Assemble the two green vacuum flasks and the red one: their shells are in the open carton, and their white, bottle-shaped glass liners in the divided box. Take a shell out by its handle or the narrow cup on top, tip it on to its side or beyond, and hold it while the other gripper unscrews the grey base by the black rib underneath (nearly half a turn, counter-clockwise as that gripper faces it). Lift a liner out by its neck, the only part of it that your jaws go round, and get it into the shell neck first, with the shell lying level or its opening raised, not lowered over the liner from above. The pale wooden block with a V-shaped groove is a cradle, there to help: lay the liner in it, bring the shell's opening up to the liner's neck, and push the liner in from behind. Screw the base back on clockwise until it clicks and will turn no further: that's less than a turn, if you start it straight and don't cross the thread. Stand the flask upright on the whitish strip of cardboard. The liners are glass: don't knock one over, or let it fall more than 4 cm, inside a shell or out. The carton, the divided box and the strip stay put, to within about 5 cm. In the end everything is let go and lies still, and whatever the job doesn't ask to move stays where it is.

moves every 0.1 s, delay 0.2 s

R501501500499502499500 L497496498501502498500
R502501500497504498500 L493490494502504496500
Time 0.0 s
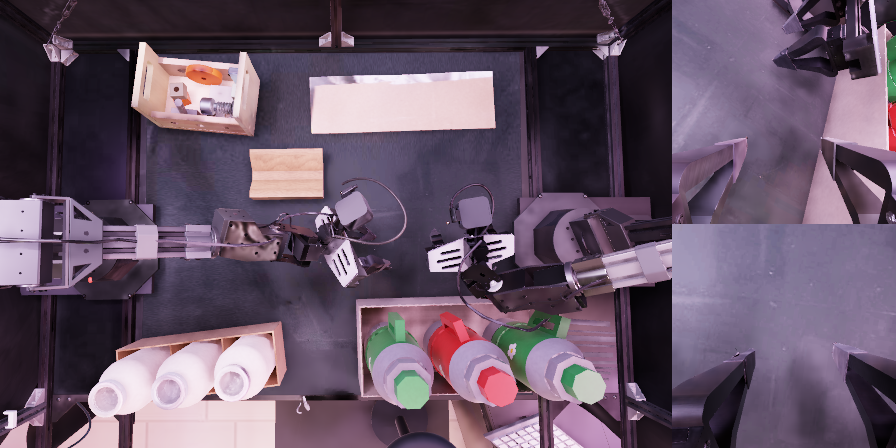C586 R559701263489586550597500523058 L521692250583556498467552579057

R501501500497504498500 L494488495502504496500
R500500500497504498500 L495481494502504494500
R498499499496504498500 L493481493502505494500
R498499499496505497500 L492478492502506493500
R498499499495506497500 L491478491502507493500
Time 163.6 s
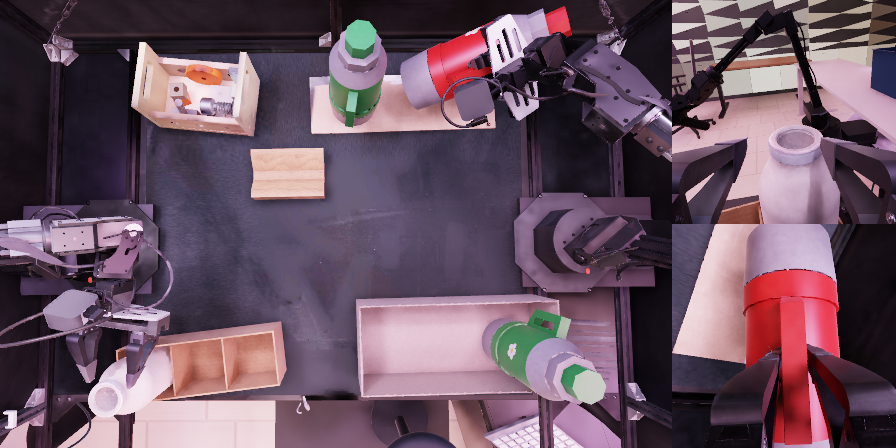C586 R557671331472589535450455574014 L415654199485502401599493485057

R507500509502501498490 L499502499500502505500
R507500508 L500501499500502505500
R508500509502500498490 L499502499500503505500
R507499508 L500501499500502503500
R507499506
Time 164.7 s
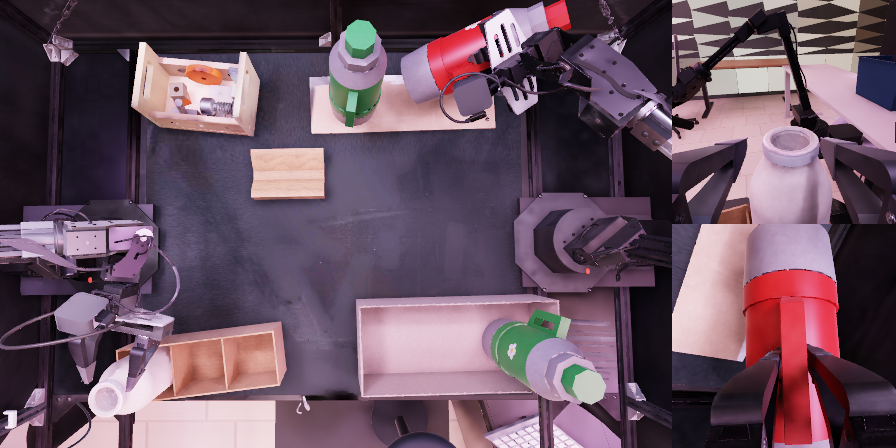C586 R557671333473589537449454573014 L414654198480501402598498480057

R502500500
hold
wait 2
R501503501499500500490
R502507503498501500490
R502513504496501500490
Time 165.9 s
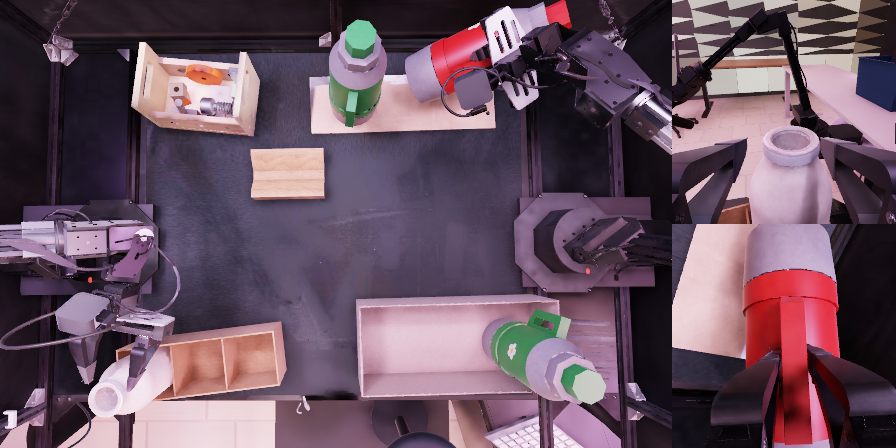C586 R560676336476591534449458575014 L414655198480501402598499480057

R482503493501497488490
R481504492501497487490
R486505493500497490490
R486506492500496490490
R485507491500496489490
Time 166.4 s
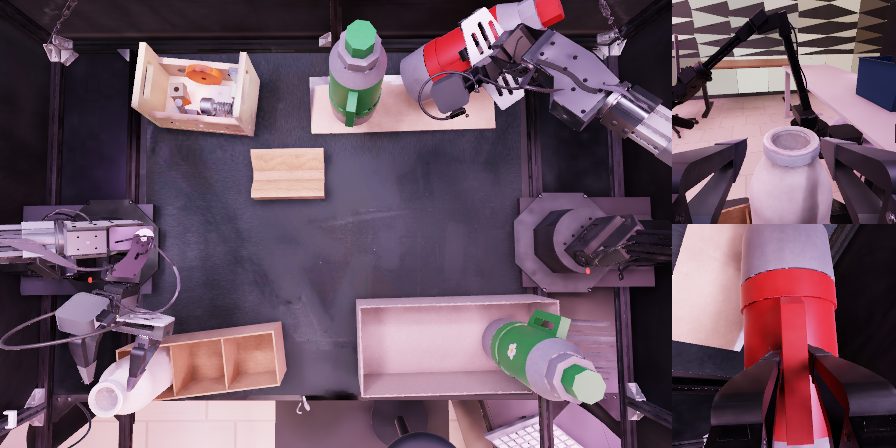C586 R553675336489592539441463572014 L414655198480501402598499480057

R483507491501496487490
R483508490501494486490
R482509489501493486490
R484509489501494488490
R485510488502494487490
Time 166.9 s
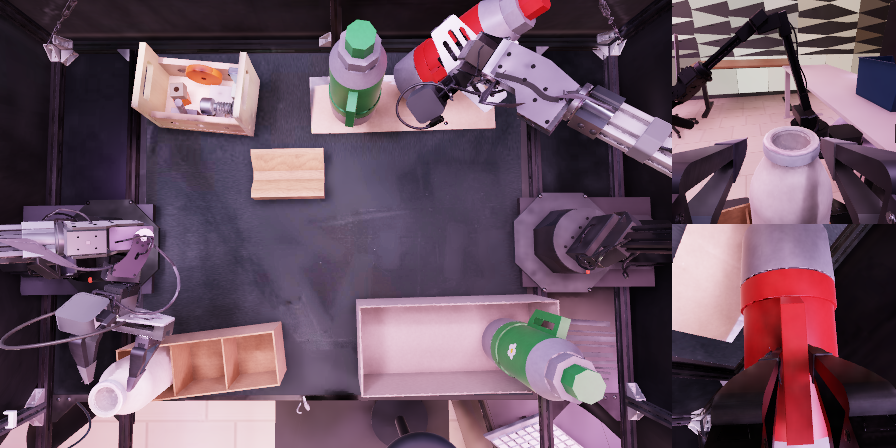C586 R547674335501591542432470567014 L414655198480501402598499480057

R485511487502493487490
R487512488502493488490
R488512487502493488490
R488513486503491487490
R491512487502493489490
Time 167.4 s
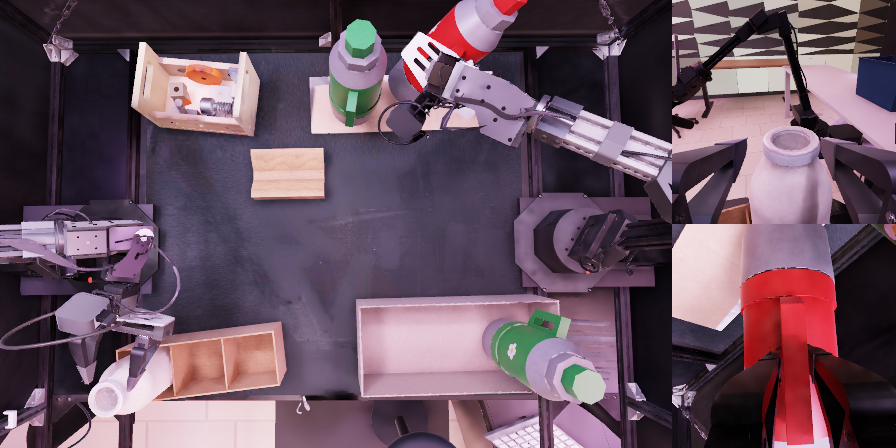C586 R541675332512586549421479557014 L414655198480501402598499480057

R492514486502492489490
R494514486503492488490
R495513487503492489490
R497513487503492490490
R499513487503492490490
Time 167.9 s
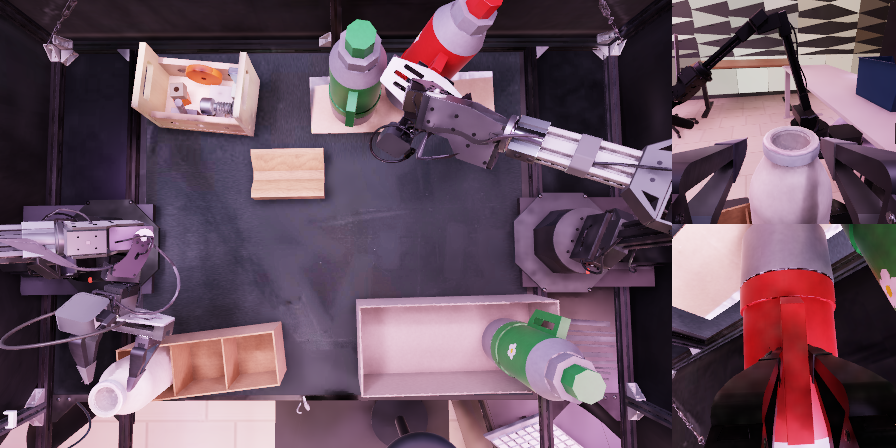C586 R536677328517581556412486546014 L414655198480501402598499480057

R499514486503492490490
R501513488502494491490
R502512489502495492490
R504512489502495492490
R504512489502494493490
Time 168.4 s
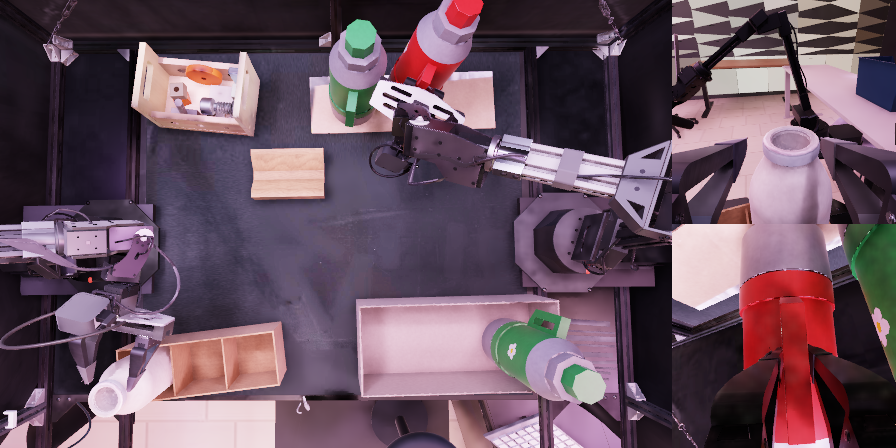C586 R534679324518576563407492536014 L414655198480501402598499480057

R505512490502495493490
R505511490502495493490
R506511492501497494490
R506511492501497494490
R506510492501497495490
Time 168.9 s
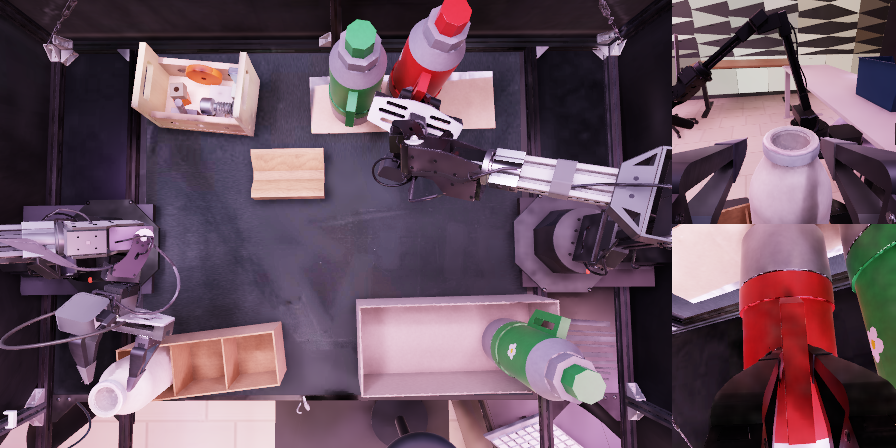C586 R533681322517572567404496529014 L414655198480501402598499480057

R507510492501497495490
R507510492501497495490
R508510493501497495490
R508510493502497495490
R508510494502497495490
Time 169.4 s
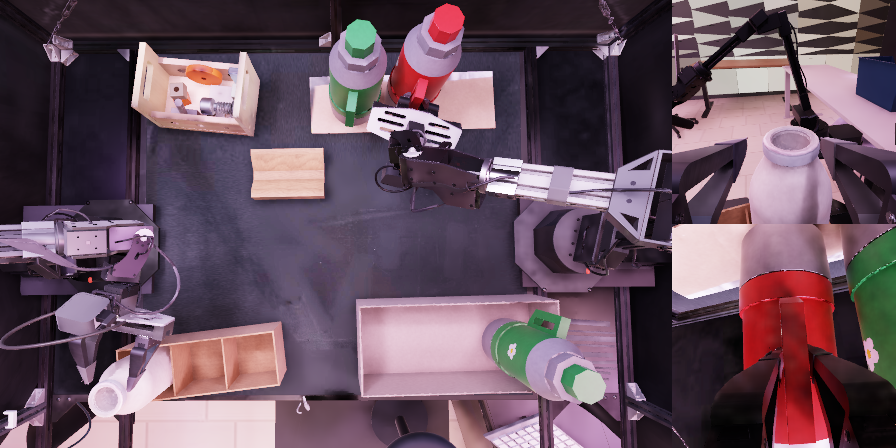C586 R533682320516570569403498524014 L414655198480501402598499480057

R508509494502498495490
R508508495501499496490
R508508495501498495490
R509508494501497494490
R509507495501498495490
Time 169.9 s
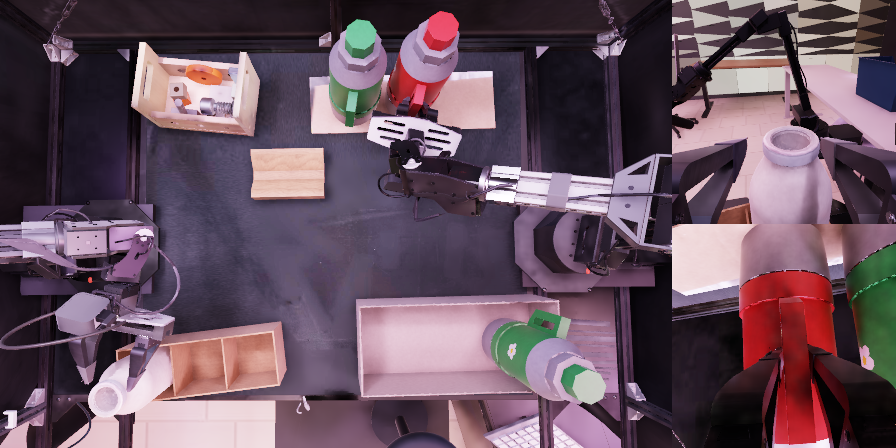C586 R533683318515568572402500520014 L414655198480501402598499480057

R509506496501499496490
R509506497500500496490
R509506497500500496490
R509506497500500496490
R508506497500500497490
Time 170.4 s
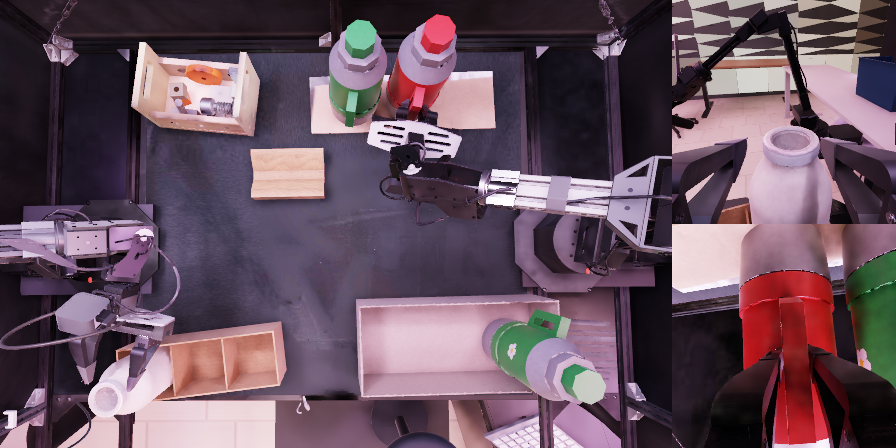C586 R532683318514567573402501518014 L414655198480501402598499480057

R508506497
R507505498
R507505498
R507505498
R507505498
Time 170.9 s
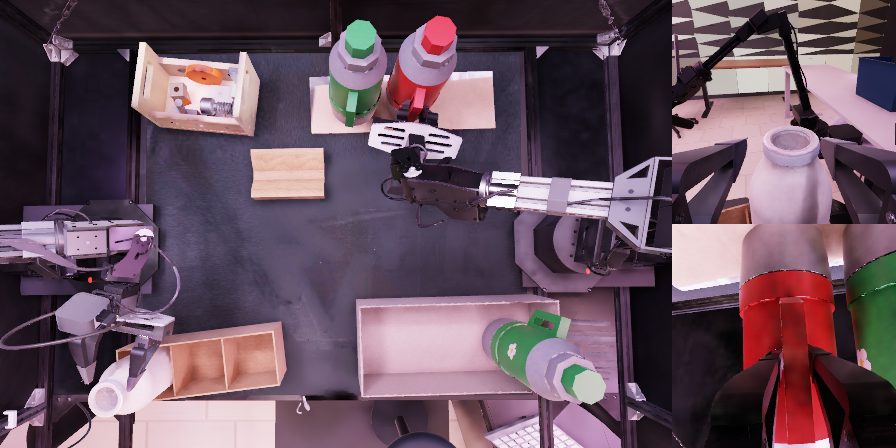C586 R533683318514566574401501517015 L414655198480501402598499480057

R506505498499501498515
R506505499499501498515
R506504499499501498511
R502501501
hold
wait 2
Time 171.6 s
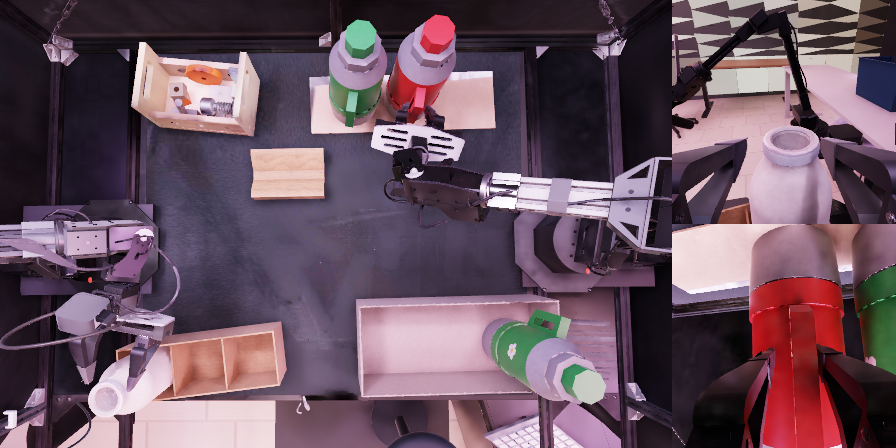C586 R535685317516566573402504518027 L414655198480501402598499480057

R499494494
R497487488
R496475477500501501512
R492464468500502504512
R493465467499504509508
R496472469497507513500
R500482476496511516500
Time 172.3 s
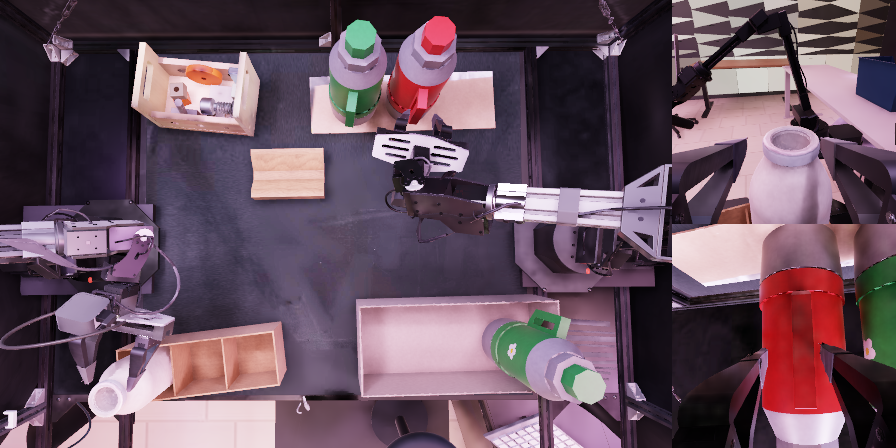C586 R535677308518567572402504521040 L414655198480501402598499480057

R503488481496513517500
R501492487497509513500
R501493486497509513500
R503494484496511514500
R503496486497509512500
